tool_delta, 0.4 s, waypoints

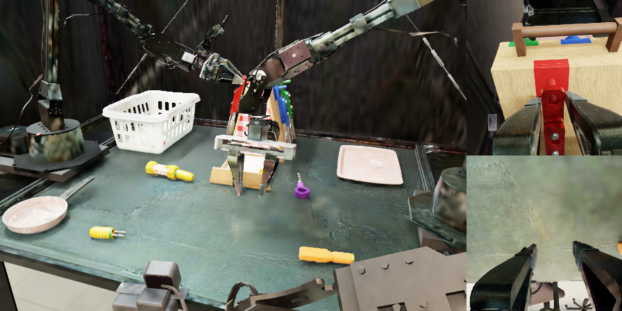R 33 355 655, -9 97 -24, 95 0 -31, 35. L 19 240 1089, 92 30 -25, -26 0 -97, 22. Camera 432, 0 40 92, 100 0 0

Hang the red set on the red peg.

R500500501500500499501 L501502516499500501478
